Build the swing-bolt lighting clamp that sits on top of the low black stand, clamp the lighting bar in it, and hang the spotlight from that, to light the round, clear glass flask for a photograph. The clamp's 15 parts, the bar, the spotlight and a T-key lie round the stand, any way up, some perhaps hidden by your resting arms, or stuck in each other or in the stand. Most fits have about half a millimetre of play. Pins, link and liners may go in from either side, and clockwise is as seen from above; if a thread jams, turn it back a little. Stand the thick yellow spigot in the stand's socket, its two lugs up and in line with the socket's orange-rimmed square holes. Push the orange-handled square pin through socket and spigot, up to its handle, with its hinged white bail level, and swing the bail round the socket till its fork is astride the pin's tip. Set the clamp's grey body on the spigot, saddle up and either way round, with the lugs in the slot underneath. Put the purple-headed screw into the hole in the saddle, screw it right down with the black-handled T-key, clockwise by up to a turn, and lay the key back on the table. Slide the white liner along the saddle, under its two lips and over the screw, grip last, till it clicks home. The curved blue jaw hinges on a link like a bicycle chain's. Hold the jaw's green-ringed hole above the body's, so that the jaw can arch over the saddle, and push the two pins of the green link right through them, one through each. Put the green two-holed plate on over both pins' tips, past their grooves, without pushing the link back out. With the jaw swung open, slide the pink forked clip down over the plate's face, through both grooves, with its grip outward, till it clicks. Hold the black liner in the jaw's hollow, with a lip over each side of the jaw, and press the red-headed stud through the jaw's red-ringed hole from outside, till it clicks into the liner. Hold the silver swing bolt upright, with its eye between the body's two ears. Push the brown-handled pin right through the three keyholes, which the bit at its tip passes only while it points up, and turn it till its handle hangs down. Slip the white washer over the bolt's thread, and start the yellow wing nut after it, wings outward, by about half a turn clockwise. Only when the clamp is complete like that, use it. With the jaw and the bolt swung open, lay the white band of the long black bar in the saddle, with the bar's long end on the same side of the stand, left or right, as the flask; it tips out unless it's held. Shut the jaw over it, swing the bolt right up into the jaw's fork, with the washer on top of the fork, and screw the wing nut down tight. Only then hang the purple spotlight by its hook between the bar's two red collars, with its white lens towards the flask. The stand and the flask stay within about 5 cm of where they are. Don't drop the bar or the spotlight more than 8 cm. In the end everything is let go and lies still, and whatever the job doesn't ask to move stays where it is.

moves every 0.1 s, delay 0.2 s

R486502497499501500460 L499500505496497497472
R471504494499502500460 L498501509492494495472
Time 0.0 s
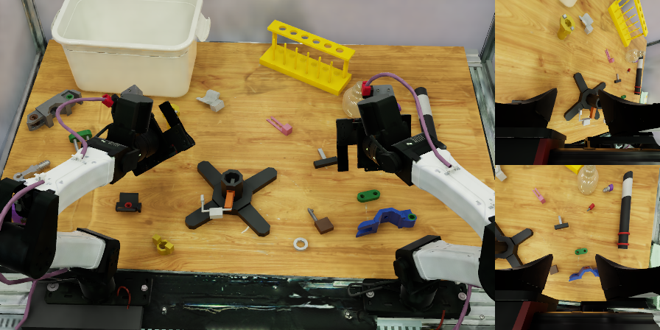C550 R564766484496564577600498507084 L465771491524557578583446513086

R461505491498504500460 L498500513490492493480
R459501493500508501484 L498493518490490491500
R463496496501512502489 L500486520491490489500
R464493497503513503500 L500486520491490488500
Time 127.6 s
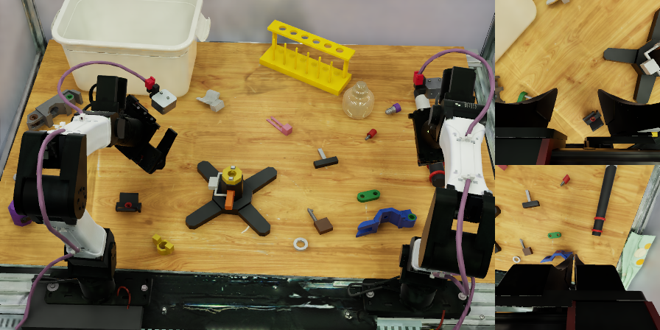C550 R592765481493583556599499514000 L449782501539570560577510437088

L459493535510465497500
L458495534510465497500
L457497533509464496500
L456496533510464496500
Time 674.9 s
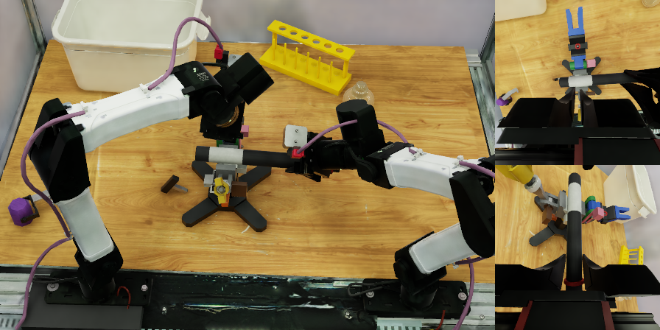C550 R523768481416542534509450586032 L493747484506573568599504486040

L513495551508498495516
L513499544506499496508
L514497545507499495500
L514495547507499494500
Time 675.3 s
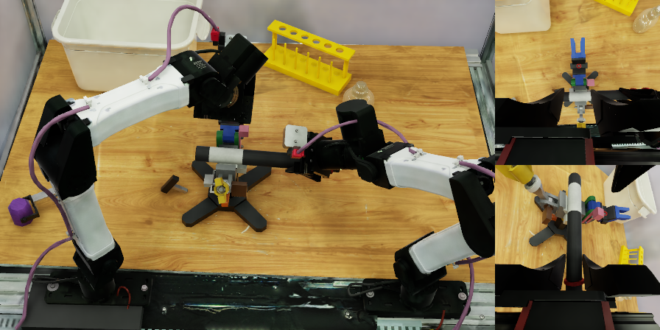C550 R523768481416542534509450586032 L494745495507568573599501489057

L511496537506499495500
L511497537506499495500
L510498534505499495500
L509499530505499496500
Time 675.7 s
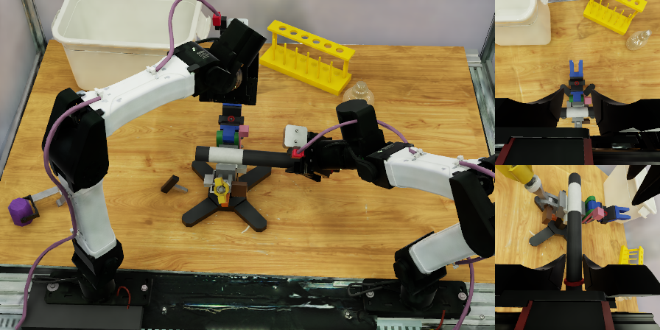C550 R523768481416542534509450586032 L497744505509564577600497491058

L508506527503499497500
L507513520
L506516518
L504517516
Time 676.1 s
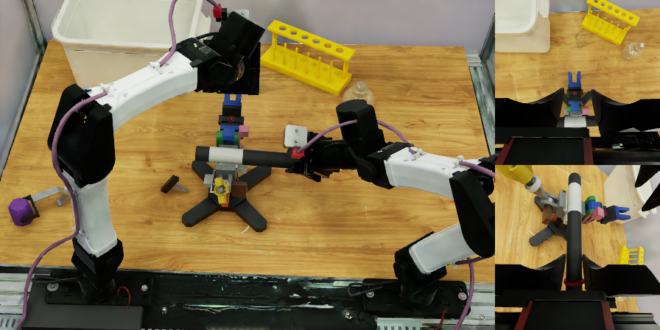C550 R523768481416542534509450586032 L499744512511560579599494491058

L502518514
L501520511
L501522510
L500525509
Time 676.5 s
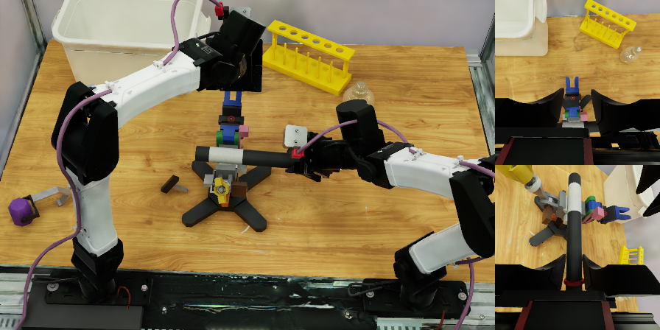C550 R523768481416542534509450586032 L500744515512559580599492491058

L499527509
L499526508
L498523507
L498520506
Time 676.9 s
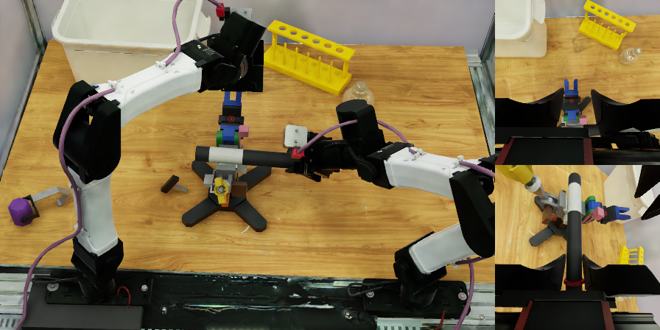C550 R523768481416542534509450586032 L500746516512558580599492490058

L498519505
L497519504
L497519504498499502500
L497517503
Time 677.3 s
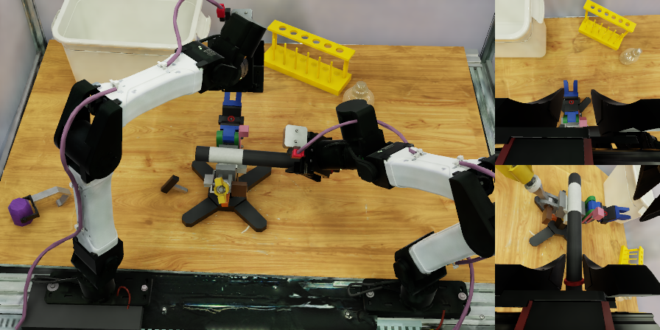C550 R523768481416542534509450586032 L501747517513558580599492490058

L499511502
L500502501
L501498501
L500498500
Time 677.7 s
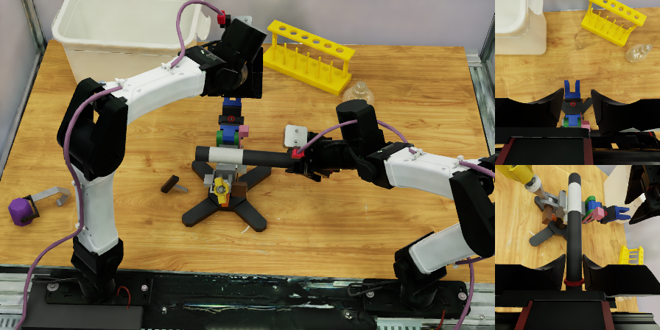C550 R523768481416542534509450586032 L500752517511560579599494491058

hold
hold
hold
hold
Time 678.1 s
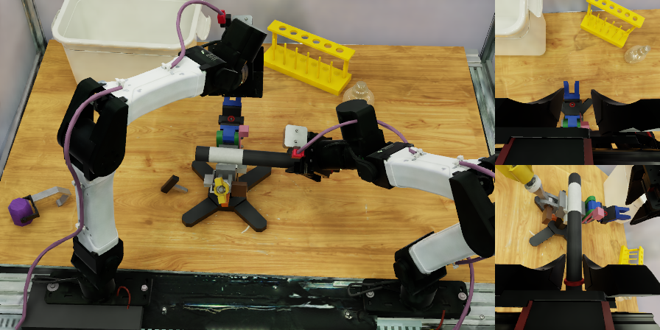C550 R523768481416542534509450586032 L500752518511560579599494491058

hold
L499498500
L499498499
L499498500
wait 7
L498501498499500501500
L496504498499499502500
L494506497498499503500
L493508497498499503500
L492510497497499504500
L491511497497499504500
L492509497498499504500
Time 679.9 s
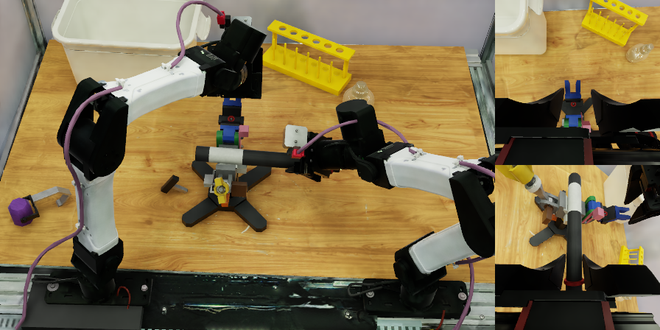C550 R523768481416542534509450586032 L499753517510561579600495492058

L494508497498499503500
L496506498
L497504498
L497503499
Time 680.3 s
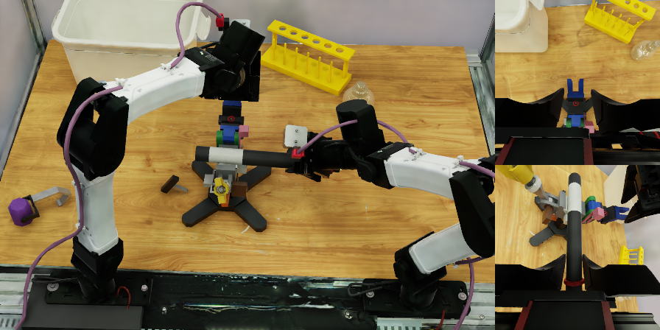C550 R523768481416542534509450586032 L498754517508563578600497492058

L498503499
L498503499
L498502500
L499502500
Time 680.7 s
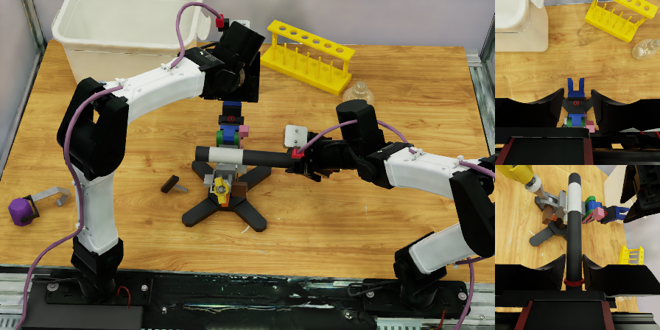C550 R523768481416542534509450586032 L497754516508563577600497492058

L499502500
hold
hold
hold
hold
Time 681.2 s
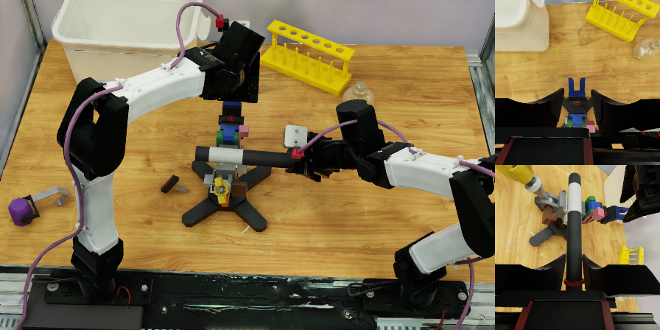C550 R523768481416542534509450586032 L497754516507563577600498492058

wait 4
L501504504
L501508508
L501508508
L501510510
L502509511
